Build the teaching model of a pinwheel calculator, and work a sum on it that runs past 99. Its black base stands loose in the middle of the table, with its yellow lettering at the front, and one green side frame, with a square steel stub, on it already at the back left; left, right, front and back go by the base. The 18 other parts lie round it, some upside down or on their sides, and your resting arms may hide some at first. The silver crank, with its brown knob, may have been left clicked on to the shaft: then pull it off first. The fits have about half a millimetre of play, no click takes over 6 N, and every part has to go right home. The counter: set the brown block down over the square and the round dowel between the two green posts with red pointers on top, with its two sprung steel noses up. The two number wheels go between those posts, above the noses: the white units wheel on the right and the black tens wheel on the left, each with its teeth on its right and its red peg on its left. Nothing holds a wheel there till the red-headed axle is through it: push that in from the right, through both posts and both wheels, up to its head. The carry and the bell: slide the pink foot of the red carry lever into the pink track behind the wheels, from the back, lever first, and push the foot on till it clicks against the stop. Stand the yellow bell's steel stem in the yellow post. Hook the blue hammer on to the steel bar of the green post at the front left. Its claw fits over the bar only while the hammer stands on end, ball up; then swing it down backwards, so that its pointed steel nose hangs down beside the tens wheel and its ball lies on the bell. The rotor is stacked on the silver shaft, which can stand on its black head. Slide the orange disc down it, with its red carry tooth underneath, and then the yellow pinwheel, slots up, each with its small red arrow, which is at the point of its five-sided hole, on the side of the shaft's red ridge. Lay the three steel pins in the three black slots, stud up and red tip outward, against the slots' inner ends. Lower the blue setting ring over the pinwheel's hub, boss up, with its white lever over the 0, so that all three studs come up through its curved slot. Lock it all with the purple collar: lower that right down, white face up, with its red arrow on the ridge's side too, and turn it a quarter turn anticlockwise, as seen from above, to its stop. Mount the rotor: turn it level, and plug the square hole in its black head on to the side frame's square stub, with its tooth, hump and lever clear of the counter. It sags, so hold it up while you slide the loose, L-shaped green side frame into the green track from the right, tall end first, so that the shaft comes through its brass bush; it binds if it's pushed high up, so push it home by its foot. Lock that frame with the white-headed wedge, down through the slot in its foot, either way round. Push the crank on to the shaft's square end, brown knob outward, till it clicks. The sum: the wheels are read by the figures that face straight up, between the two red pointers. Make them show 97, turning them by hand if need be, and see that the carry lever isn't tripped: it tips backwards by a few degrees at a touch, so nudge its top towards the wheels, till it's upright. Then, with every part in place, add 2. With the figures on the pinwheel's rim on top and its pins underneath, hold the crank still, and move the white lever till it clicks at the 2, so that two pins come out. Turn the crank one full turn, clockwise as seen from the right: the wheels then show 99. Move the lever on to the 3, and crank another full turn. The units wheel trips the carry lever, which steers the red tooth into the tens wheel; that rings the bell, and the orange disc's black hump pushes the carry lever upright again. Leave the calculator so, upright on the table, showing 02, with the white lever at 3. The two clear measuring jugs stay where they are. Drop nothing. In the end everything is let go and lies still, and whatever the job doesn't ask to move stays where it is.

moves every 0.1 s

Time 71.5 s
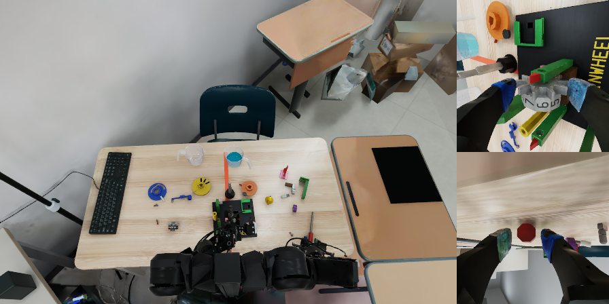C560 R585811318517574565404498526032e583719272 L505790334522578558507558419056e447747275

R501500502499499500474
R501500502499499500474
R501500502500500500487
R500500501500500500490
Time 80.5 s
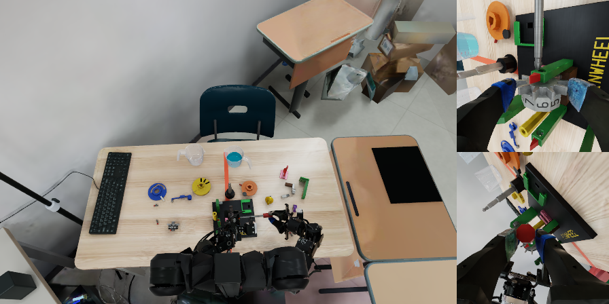C560 R537789339427546549505576436018e546746271 L505790334522578558507558419056e447747275

R496501499
R495502498
R494502497
R493502497
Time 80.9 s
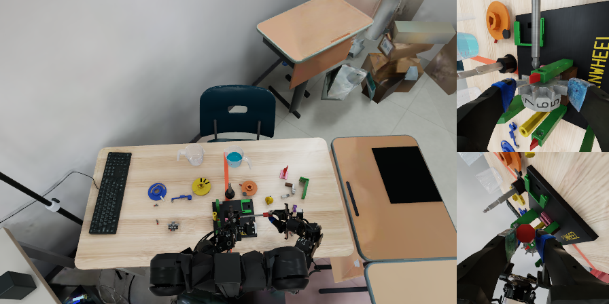C560 R537789340428547551505577436018e545746270 L505790334522578558507558419056e447747275

R492502496
R492502496
R496502495
R497502495
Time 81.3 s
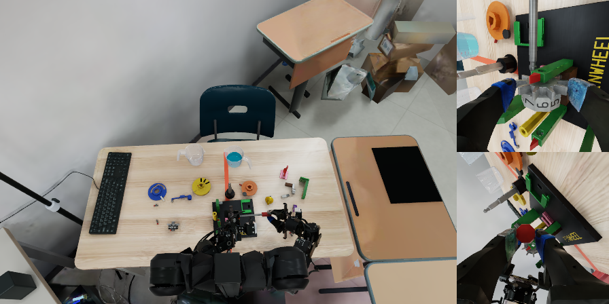C560 R536789340428547551504577436018e545746270 L505790334522578558507558419056e447747275

R497502495
R497502495
R497502495
R497501496
R497501496
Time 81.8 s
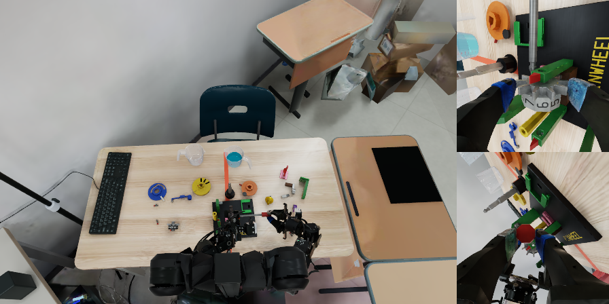C560 R535788340427546551504577436018e545746270 L505790334522578558507558419056e447747275

R498501497
R499501498
hold
hold
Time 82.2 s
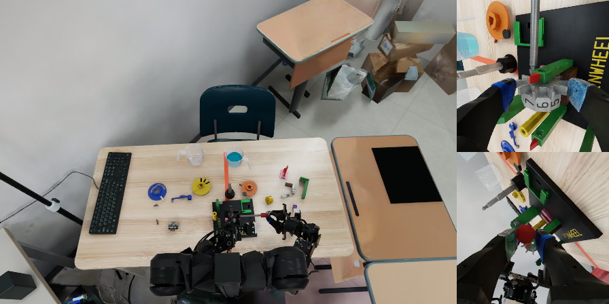C560 R534788339426546550504576436018e545746270 L505790334522578558507558419056e447747275

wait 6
R500501500501499501490
R500501501502498501490
R498500501
R497498501
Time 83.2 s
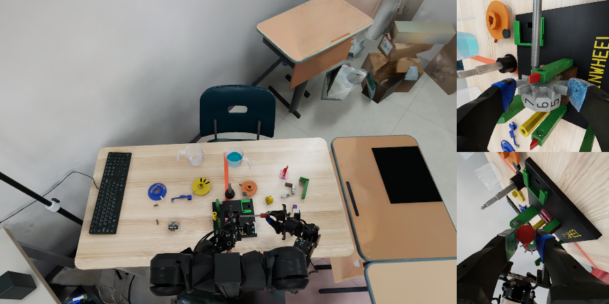C560 R534789339426545550504577436018e545746270 L504790334522578558507558419056e447747275

R496498501
R496498501
R496499500
R495499500
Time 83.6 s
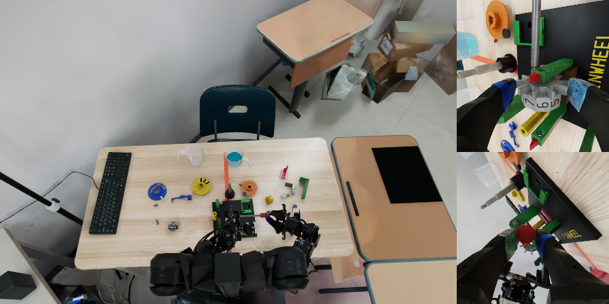C560 R534789339426546549505577437018e544746270 L504790334521578558507558419056e447747275

R494499500
R493498500
R492498500
R491498500
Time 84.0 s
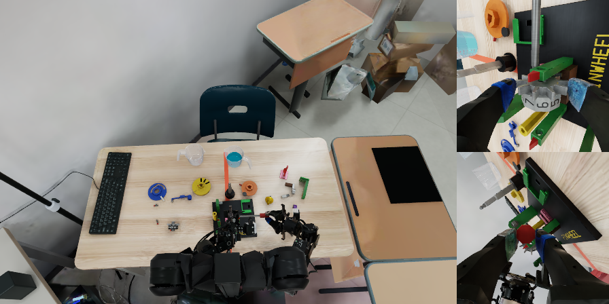C560 R533789339427546550506577437018e544746269 L504790334521579558507558419056e447747275

R489498500
R487498500 L502499500
R487497500 L504498500
R486496499500499503490 L505497500
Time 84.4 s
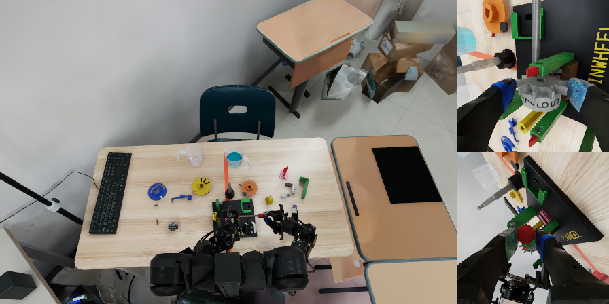C560 R532790339428547550506577436018e542746269 L502791334518579558507558419056e447747275

R485496499500499503490 L506497500500502497490
R483496499501498504490 L507496500501502497490
R485496500501498504490 L509496500501502497490
R500500500500500500490 L509496499501501497490
